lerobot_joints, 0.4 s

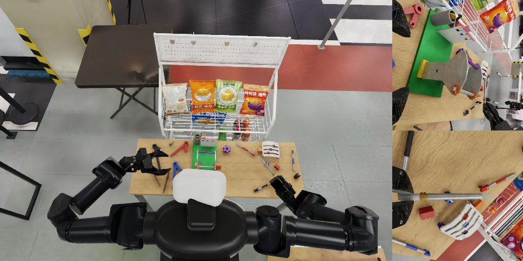R joints 135 -77 -76 -124 -43 5 -28, 323 -451 64, 74 -3 -68, 44 -73 52, 11. L joints -4 72 -31 -112 43 4 -40, 384 152 147, 24 -85 -47, -96 -28 0, 80. Camera -112 20 1347, 50 -1 -86, 0 -100 1
{"right_j1.pos": 134.6, "right_j2.pos": -77.0, "right_j3.pos": -76.4, "right_j4.pos": -124.2, "right_j5.pos": -43.3, "right_j6.pos": 4.7, "right_j7.pos": -28.2, "right_grip.pos": 12, "left_j1.pos": -4.1, "left_j2.pos": 72.5, "left_j3.pos": -30.5, "left_j4.pos": -112.2, "left_j5.pos": 43.5, "left_j6.pos": 4.4, "left_j7.pos": -39.8, "left_grip.pos": 85}

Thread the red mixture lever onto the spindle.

{"right_j1.pos": 136.0, "right_j2.pos": -81.6, "right_j3.pos": -76.0, "right_j4.pos": -122.3, "right_j5.pos": -26.3, "right_j6.pos": 2.8, "right_j7.pos": -30.2, "right_grip.pos": 0, "left_j1.pos": -4.1, "left_j2.pos": 72.5, "left_j3.pos": -30.5, "left_j4.pos": -112.2, "left_j5.pos": 43.5, "left_j6.pos": 4.4, "left_j7.pos": -39.8, "left_grip.pos": 86}
